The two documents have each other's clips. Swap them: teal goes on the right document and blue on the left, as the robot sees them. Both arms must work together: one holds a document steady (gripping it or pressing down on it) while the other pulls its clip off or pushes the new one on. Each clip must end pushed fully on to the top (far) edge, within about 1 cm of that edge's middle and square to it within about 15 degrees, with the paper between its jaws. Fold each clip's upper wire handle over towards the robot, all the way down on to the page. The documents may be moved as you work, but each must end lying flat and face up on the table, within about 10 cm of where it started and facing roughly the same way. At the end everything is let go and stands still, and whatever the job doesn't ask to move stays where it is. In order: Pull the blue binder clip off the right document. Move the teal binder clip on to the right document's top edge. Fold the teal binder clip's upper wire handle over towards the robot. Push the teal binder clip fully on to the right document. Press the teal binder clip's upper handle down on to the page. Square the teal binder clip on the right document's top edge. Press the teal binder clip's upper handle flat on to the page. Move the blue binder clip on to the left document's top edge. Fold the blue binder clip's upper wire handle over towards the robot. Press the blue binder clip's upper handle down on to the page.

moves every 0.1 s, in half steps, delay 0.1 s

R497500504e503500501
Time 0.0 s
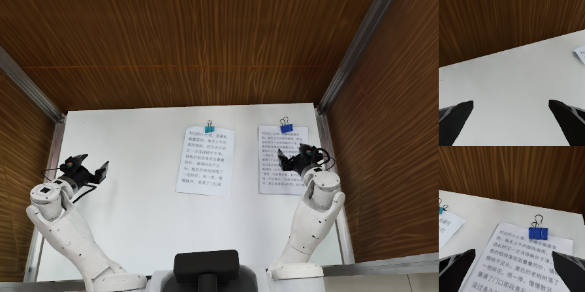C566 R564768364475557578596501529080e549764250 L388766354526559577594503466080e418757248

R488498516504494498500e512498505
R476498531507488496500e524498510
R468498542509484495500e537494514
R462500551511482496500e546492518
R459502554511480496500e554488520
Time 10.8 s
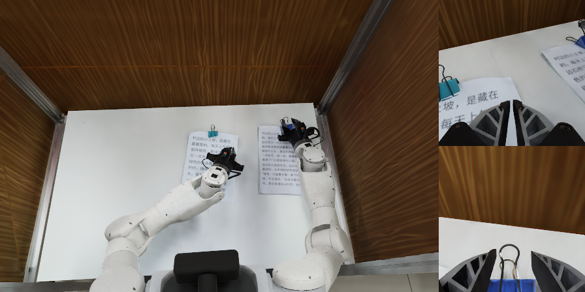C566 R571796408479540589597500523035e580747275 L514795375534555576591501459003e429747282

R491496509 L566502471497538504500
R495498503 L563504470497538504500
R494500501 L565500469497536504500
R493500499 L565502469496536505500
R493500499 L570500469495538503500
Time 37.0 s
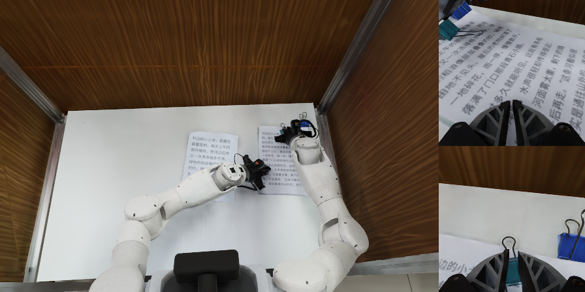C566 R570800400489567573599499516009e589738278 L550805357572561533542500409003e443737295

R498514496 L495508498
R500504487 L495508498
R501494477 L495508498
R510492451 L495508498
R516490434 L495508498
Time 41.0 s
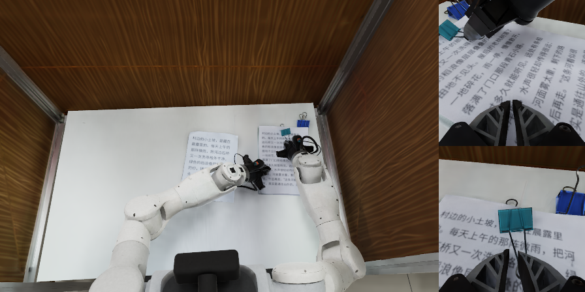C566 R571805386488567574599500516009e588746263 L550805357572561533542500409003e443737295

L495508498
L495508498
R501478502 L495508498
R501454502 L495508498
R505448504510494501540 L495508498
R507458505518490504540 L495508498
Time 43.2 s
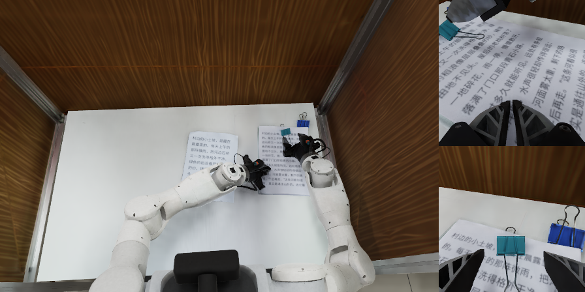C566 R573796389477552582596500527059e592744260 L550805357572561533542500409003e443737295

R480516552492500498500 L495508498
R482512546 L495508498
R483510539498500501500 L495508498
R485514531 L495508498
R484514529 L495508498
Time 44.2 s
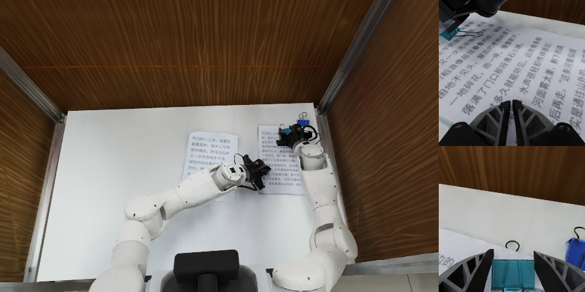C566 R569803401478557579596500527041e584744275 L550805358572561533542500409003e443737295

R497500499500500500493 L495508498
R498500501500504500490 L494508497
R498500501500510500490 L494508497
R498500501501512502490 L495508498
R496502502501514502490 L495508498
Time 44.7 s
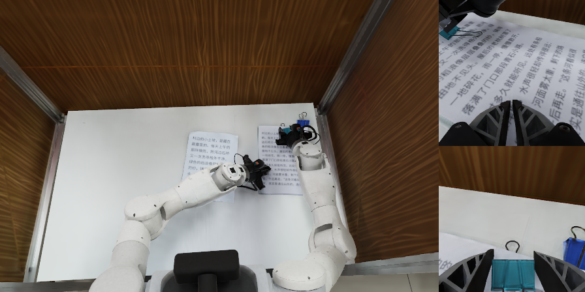C566 R569803402482557580597499523041e583745275 L550805358572561533542500409003e443737295

R498504501498514501490 L494508497
R496502502498514501490 L494508497
R496500502500514500490 L495508498
R496502500501512502490 L495508498
R496502500501506502517 L494508497
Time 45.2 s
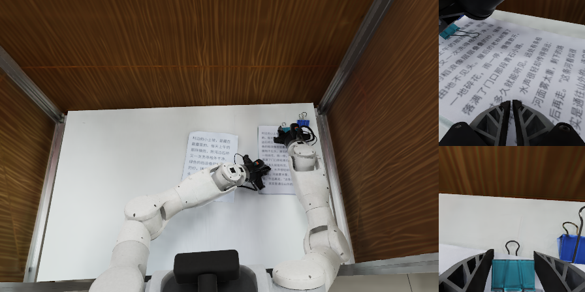C566 R570803403492557582599499510041e580748274 L550805358572561533542500409003e443737295

R495502498498502501517 L494508497
R497502499498500501512 L495508498
L495508498
L494508497
L494508497
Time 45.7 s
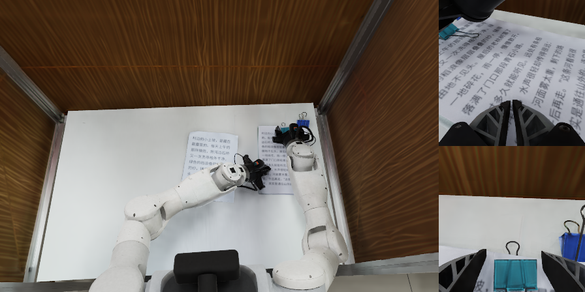C566 R569803403493557582600500509056e579748274 L550805358572561533542500409003e443737295

L495508498
R504488482 L495508498
R505476463 L494508497
R509472445506500499500 L494508497
R510474435511500499500 L495508498
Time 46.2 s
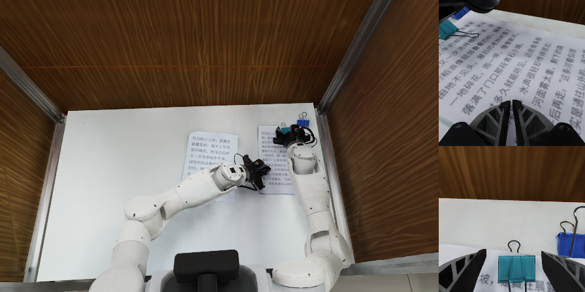C566 R569798399492556583600501508057e581749269 L550805358572561533542500409003e443737295

R508486436509500500500 L495508498
R507492446506500499500 L494508497
R505500468 L494508497
R504504486 L495508498
R504502498 L495508498
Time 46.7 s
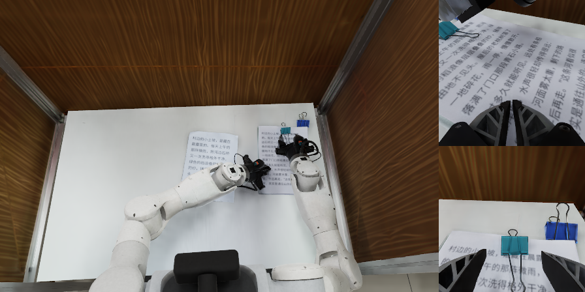C566 R570794388493550586600500508057e586750256 L550805358572561533542500409003e443737295

L494508497
L494508497
L495508498
L495508498
L494508497
L494508497
R500502512496498500460 L495508498
R498504522490498499460 L495508498
R498500533487498498466 L494508497
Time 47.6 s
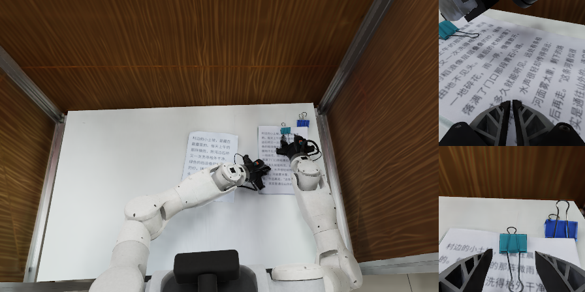C566 R571795389493553585600500509034e586749258 L550805358572561533542500409003e443737295

R493498538488498500484 L494508497
R493496541487498500495 L495508498
R490498540486498499500 L495508498
R492494539488500500500 L494508497
R490494535491498500500 L494508497
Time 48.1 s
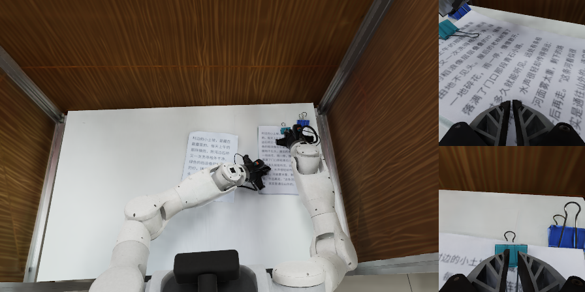C566 R571797397493564576600500510008e584747270 L550805357572561533542500409003e443737295

R492506523 L495508498
R494518510 L495508498
R494526501 L494508497
R494524501 L494508497
R494518501 L495508498
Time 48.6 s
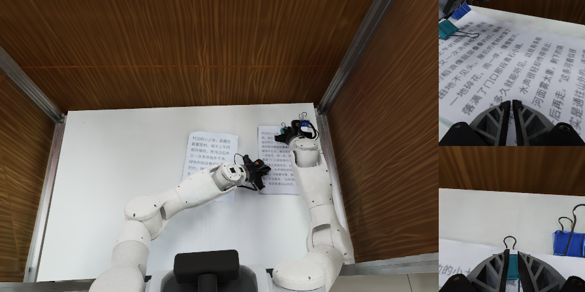C566 R571800400492566575599500510008e582746275 L550805357572561533542500409003e443737295

R494514497 L495508498
R493498488 L494508497
R496488480 L494508497
R504486457 L495508498
R507494434 L495508498
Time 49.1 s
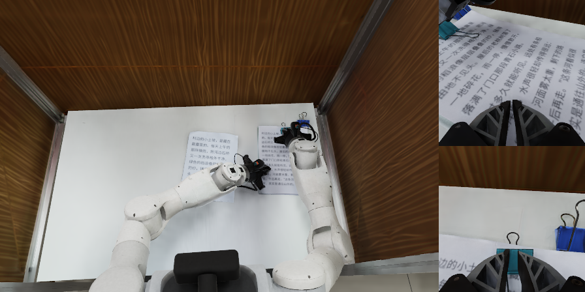C566 R570799398492566575599500511008e582747273 L550805357572561533542500409003e443737295

R507510434 L494508497
R506518444 L494508497
R502518467 L495508498
R500520484 L495508498
R499516494 L495508498
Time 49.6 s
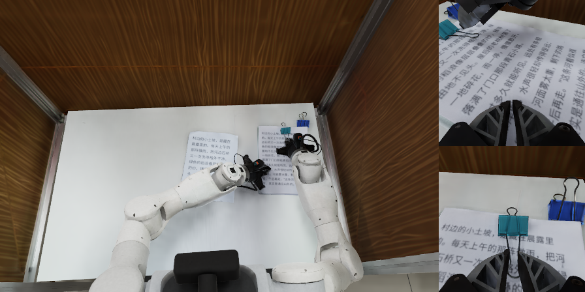C566 R571800387492566575599500511008e587748262 L550805357572561533542500409003e443737295

R497516495 L495508498
R496514497 L494508497
R495516498 L494508497
R495514498 L495508498
R493510499 L495508498
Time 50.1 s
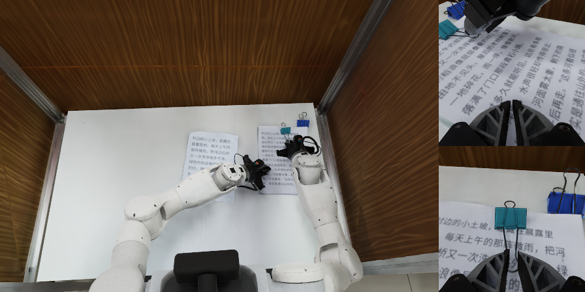C566 R572804386492566575599500510008e587748262 L550805357572561533542500409003e443737295

R494508501 L494508497
R494508501 L495508498
R494508501 L495508498
R493508499 L494508497
R493506499 L494508497
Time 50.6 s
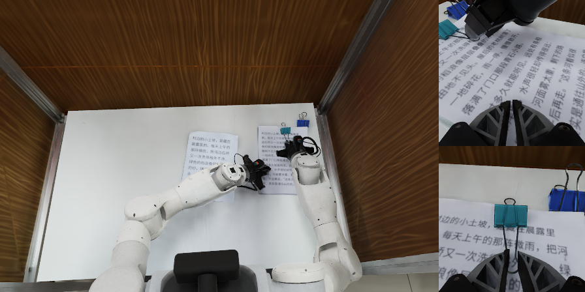C566 R572805386492566575599500510008e586748262 L550805357572561533542500409003e443737295

R495506498 L495508498
R494506497 L495508498
R494506497 L495508498
R494506497 L495508498
R495504498 L494508497
R495504498 L495508498
R496504497 L495508498
R498504496 L495508498
R498504496 L495508498
R499478498 L494508497
R500454500 L494508497
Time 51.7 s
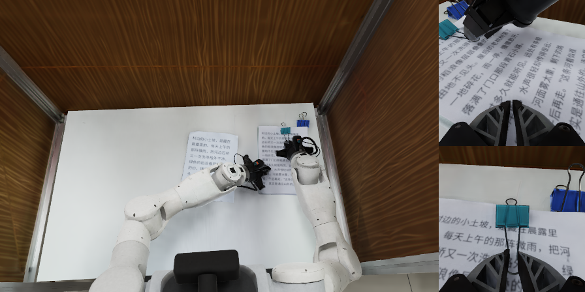C566 R571805386492566574599500511008e586748262 L550805357572561533542500409003e443737295

R526444518509508500540 L495508498
R547448531515514499540 L495508498
R552468533518516499540 L495508498
R553476535518518499527 L495508498
R553482535516518500514 L494508497
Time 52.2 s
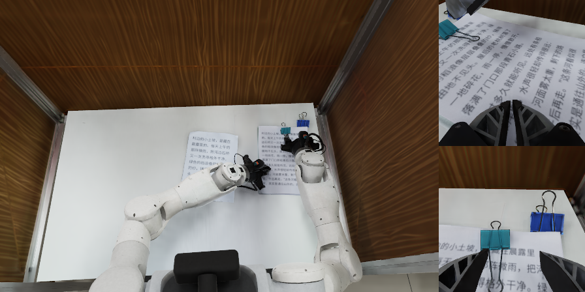C566 R578797390498560580600500503058e586748262 L550805357572561533542500409003e443737295

R552478537519516501500 L494508497
R547480531516514500500 L495508498
R538482525513512500500 L495508498
R523484517509508500500 L495508498
R512488509 L495508498
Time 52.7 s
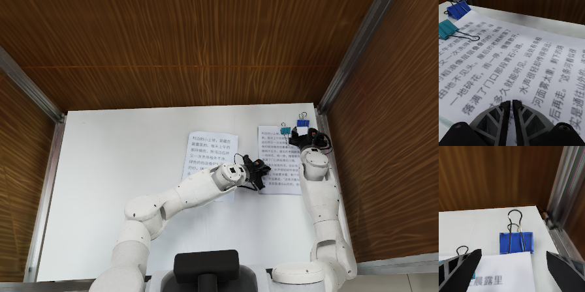C566 R587795397507551586600500491067e584749264 L550805357572561533542500409003e443737295

R507488508 L494508497
R507488505 L495508498
R507488505 L495508498
R505490504 L495508498
R504494503 L495508498
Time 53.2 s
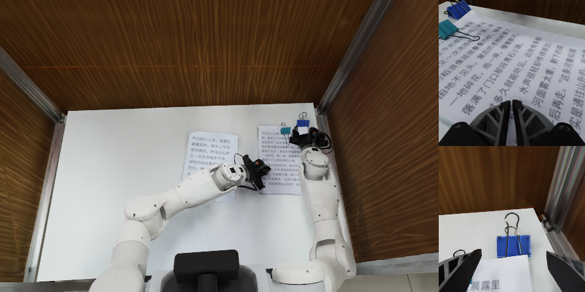C566 R588794397508550586600501490067e583749264 L550805357572561533542500409003e443737295

R503496501 L494508497
L495508498
L495508498
L495508498
L495508498
R503502519504496498468 L492482498
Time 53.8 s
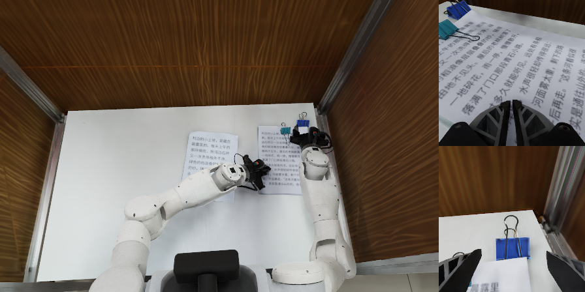C566 R588793398508549587599501490067e583749265 L550805357572561533542500409003e442737295

R504504537508494498468 L489456497
R506506553511494499480 L453446501
R501506565512494500500 L421448502
R499508560510494501500 L383472502
R497504552507496501500 L374480498
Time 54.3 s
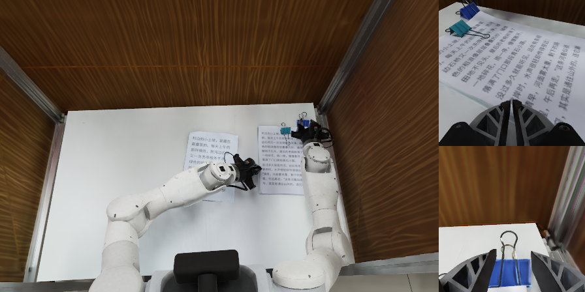C566 R590795407505543590600499494035e581747273 L540799356571563532542499409003e431735295

R498506542 L367486498502502499500
R493506538 L367488498
R492504523 L364490497
R490500510 L363490495502502499500
R493500504 L366490496
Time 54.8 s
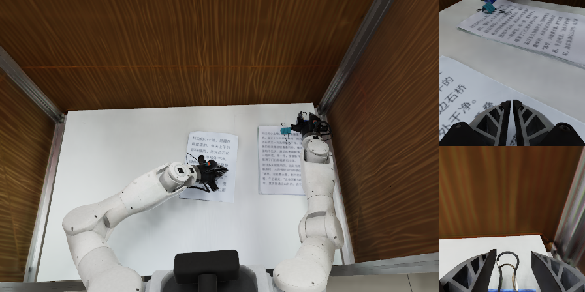C566 R591797416504540592600499496035e576744284 L506798353572562531540499409003e404729285

R494502501 L367490498
R494502501 L387498498502500499500
R496502500 L406504499
L446526502
L477544504
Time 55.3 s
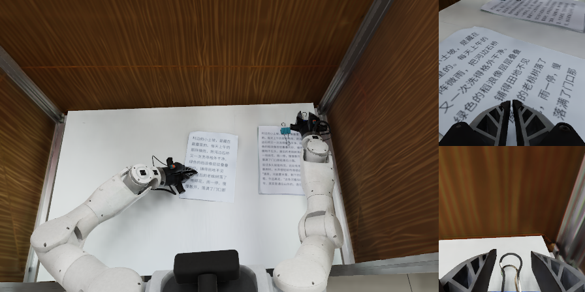C566 R590797417504540592600500496035e575743285 L474799351573562530539500408003e390721274

L500538500
L501526502
L503508505
L500506500
L497506499
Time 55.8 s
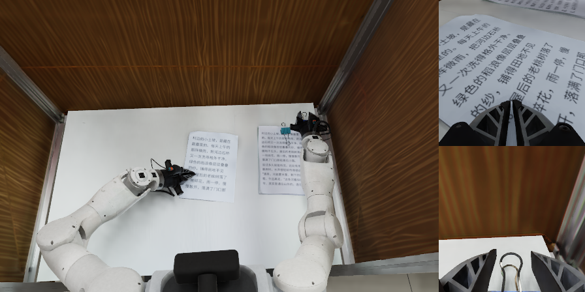C566 R590797417504540592600500496035e575743285 L473805352573561531539500408003e391723275

L497506499
L497506499
L497504499
L497504499
L497506499
R497500499 L497506499
R496500500 L497504499
R496500500502500499473 L497504499
R497502499500500500473 L497506499
R499504498500500500485 L497506499
R501502497500500500490 L497504499
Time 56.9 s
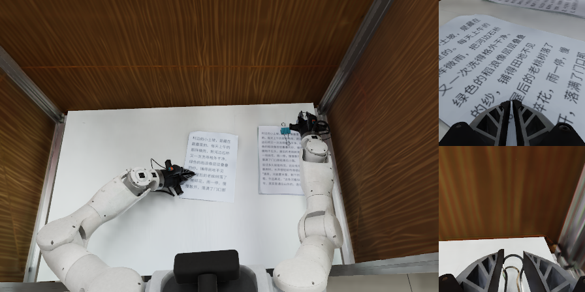C566 R590796417503539592600500496019e575744285 L473805352573561531539500408003e391723275

R501498497491500500490 L497504499
R501492497482500501490 L497506499
R457488505487500500490 L497506499
R409488513 L497504499
R368496508 L497504499
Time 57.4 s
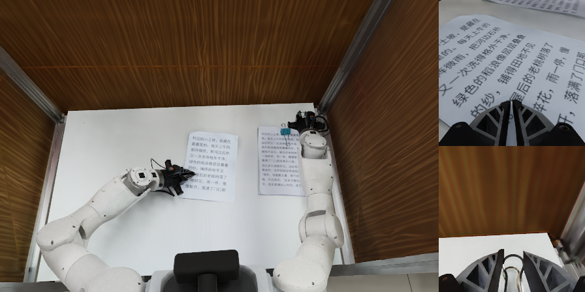C566 R585795417504547588600499496019e575744285 L473805352573561531539500408003e391723275

R360504499 L497506499
R362504493501496502490 L497506499
R362502489 L497504499
R364502485 L497504499
R363502486499496503490 L497506499
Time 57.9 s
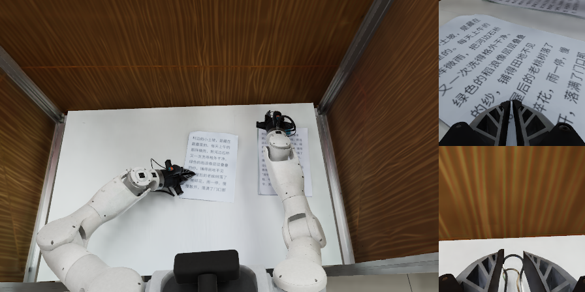C566 R552795416504547588600499497019e563750284 L473805352573561531539500408003e391723275

R361502487 L497506499
R364500488 L497504499
R361498487 L497504499
R362496489501496502490 L497506499
R364496488 L497506499
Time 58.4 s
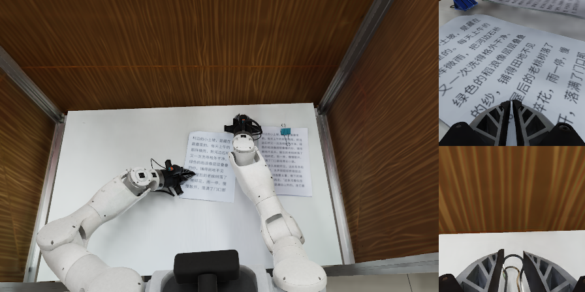C566 R520796413502547588600499498019e547752285 L473805352573561531539500408003e391723275

R367496490 L497504499
R388496491 L497504499
R409494493 L497506499
R452506496498498501490 L497506499
R481516499496498500490 L497504499
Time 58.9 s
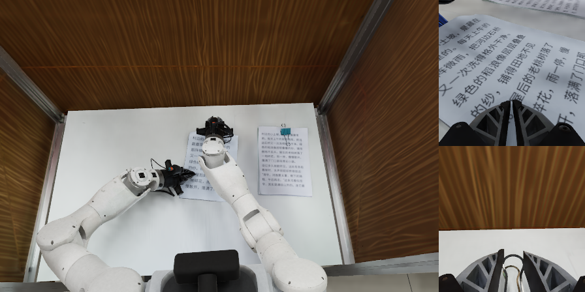C566 R494796410501547588600500500019e531749288 L473805352573561531539500408003e391723275

R501518502481500499490 L497504499
R504520498466502500490 L497506499
R503520496462502500490 L497506499
R503520496464500501490 L497504499
R503518496475500500490 L497504499
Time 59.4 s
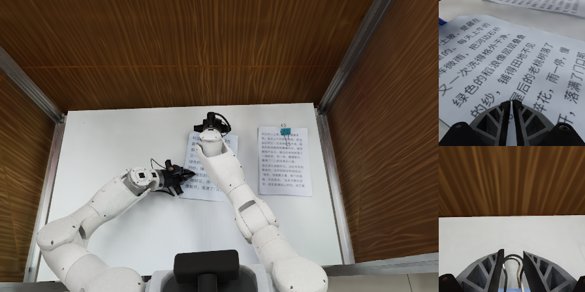C566 R492799411500565576600500500019e527743293 L473805352573561531539500408003e391723275

R503516496486502499490 L497506499
R503512496493502499490 L497506499
R503510496 L497504499
R504510495 L497504499
R503510494 L497506499
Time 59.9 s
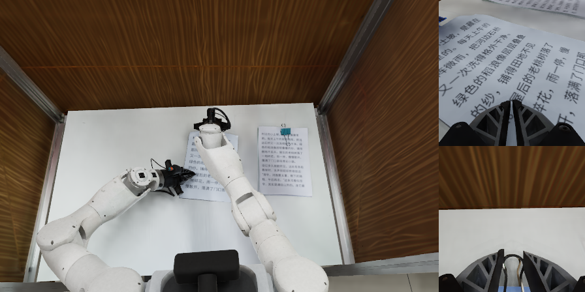C566 R492800411501571570600499500019e525738297 L473805352573561531539500408003e391723275

R503510494 L497506499
R504510495 L497504499
R504508495 L497504499
R504508495 L497506499
R504508486 L497506499
R504508477 L497504499
R504508475 L497504499
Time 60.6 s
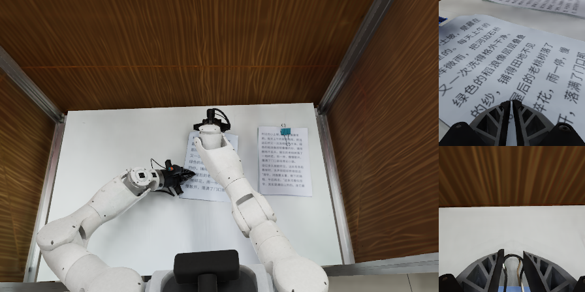C566 R492801409500572570600500500019e526739296 L473805352573561531539500408003e391723275

R507508476 L497506499
R505508477 L497506499
R505508477 L497504499
R505502484513500500490 L497504499
R507496492530500500490 L497506499
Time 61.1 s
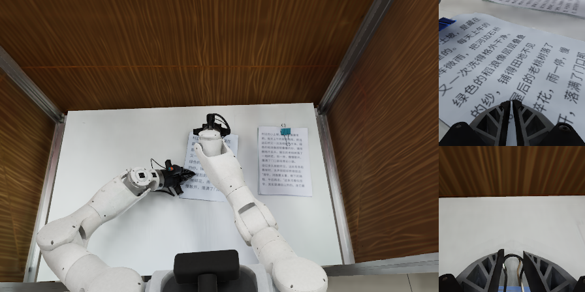C566 R492800405500570571600500500019e528745290 L473805352573561531539500408003e391723275

R506496490538500500490 L497506499
R507496487540500499490 L497504499
R507500487538500498490 L497504499
R505498488536500499490 L497506499
R504502491518498499540 L497506499
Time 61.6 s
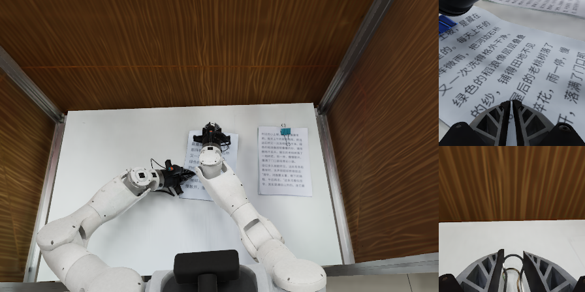C566 R492796403500540591600500499019e533754281 L473805352573561531539500408003e391723275

R504508495502498499540 L497504499
R505498502502500499540 L497504499
R503496501502500499523 L497506499
R503496501502500499510 L497506499
R501496502 L497504499
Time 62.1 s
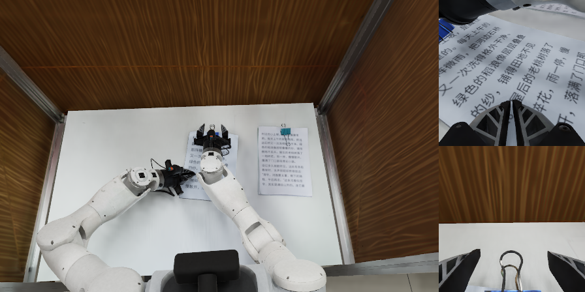C566 R492797402500536593600500500070e534755279 L473805352573561531539500408003e391723275

L497504499
L497506499
L497506499
R502496495489502501500 L497504499
R500496488479502500500 L497504499
R498488480469500501500 L497506499
R496486472458500502500 L497506499
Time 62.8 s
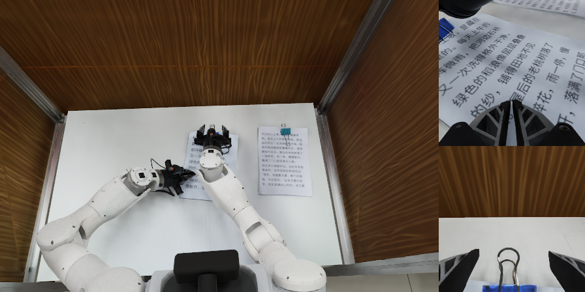C566 R493797400501547588600498500071e533755279 L473805352573561531539500408003e391723275

R496478475456500503500 L497504499
R492474477456500503500 L497504499
R490476482465500503500 L497506499
R486476487475500504500 L497506499
R489488492486500503500e494486519 L497504499
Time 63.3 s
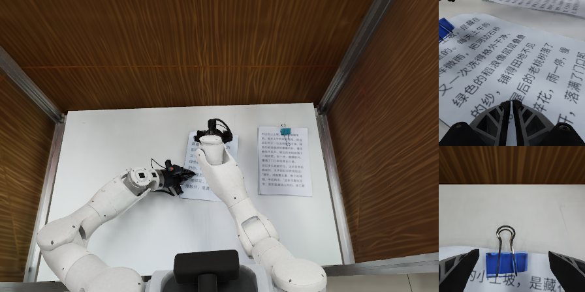C566 R494795393501577564600499500071e529751283 L473805352573561531539500408003e391723275

R491492500e505492513 L497504499
R502496504 L497506499
R504500503 L497506499
L497504499
L497504499
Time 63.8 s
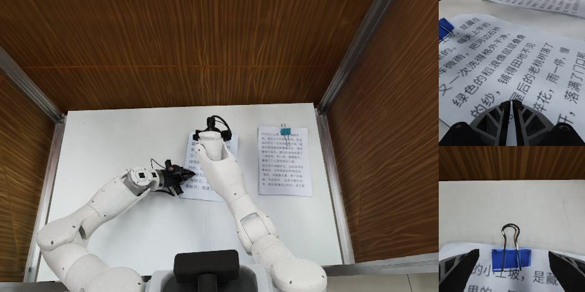C566 R492794392500579561600500500071e528749285 L473805352573561531539500408003e391723275

L497506499
L497506499
R497500515500498500461 L497504499
R497500531500498500461 L497504499
R500500537502498499474 L497506499
R500502537502498499493 L497506499
R501510527e513474532 L497504499
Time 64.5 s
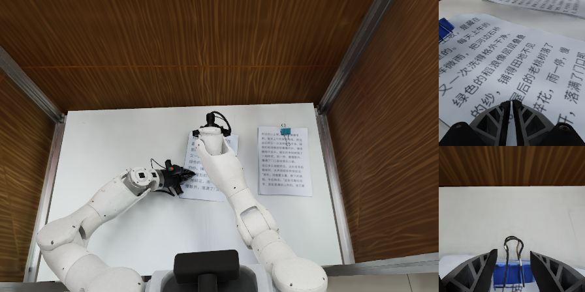C566 R491795398499579561600500502033e528746290 L473805352573561531539500408003e391723275

R503512521e513478527 L497504499
R510506515 L497506499
R506500506 L497506499
R498500501500498500475 L497504499
R497502499500498500475 L497504499
